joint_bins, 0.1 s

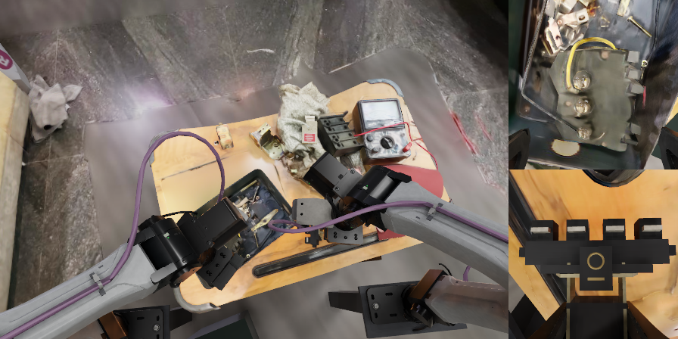R joints 41 83 48 -54 -2 -39, 167 -158 64, -1 3 -100, 98 -17 -2, 33. L joints -58 79 51 -53 -2 -14, 137 99 94, 11 -12 -99, -70 -72 1, 89. Camera 53 21 798, 33 -3 -95, -9 -100 0

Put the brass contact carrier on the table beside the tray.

128 128 128 128 128 128 64 128 128 128 128 128 128 255
